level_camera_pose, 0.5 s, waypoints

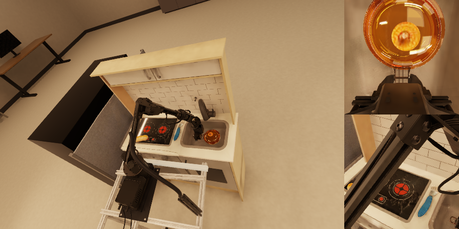R -151 799 553, 0 100 0, -28 -1 -96, 21. Camera 837, -27 70 66, 93 36 0
R462700388500600500472499404021

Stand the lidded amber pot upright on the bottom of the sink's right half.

R462704388500600500472500404000
